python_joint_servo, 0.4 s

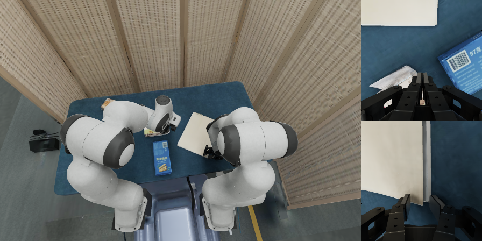R joints 0 1 3 -170 80 155 -95, 262 -209 24, 4 42 -90, -41 -82 -40, 30. L joints -13 4 -13 -147 2 151 42, 403 51 103, 0 0 -100, -91 41 0, 1. Camera -118 -22 1135, 50 -1 -87, -1 -100 1
right.servo_j([-0.008, 0.020, 0.061, -2.970, 1.391, 2.698, -1.664])
right.gripper.move(0.030)
left.servo_j([-0.222, 0.067, -0.232, -2.570, 0.028, 2.633, 0.729])
left.gripper.move(0.001)

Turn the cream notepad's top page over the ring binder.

right.servo_j([0.032, 0.014, 0.098, -2.956, 1.381, 2.722, -1.586])
left.gripper.move(0.000)
